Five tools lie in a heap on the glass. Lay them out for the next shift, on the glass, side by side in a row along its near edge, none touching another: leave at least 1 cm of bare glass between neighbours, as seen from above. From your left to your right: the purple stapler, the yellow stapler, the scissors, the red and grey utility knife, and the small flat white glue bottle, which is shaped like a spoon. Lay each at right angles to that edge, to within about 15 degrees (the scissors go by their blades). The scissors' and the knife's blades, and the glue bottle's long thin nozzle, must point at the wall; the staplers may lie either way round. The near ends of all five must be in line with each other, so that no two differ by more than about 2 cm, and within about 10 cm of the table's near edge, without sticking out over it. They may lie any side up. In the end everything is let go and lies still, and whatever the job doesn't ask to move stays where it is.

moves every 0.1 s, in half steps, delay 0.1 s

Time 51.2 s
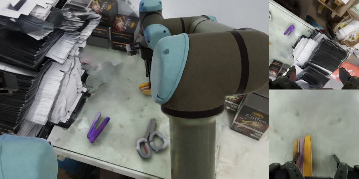C553 R513718426503598479484522596065 L424612334488586550404503472087

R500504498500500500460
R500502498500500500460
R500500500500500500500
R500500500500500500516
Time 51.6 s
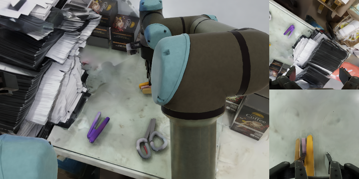C553 R513716426503598480484520597025 L424612334488586550404503472087

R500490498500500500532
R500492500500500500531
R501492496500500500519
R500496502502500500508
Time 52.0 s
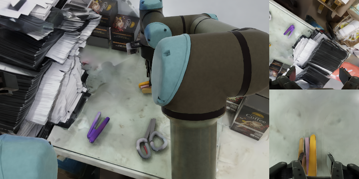C553 R513715426503598480484521597053 L424612334488586550404503472087

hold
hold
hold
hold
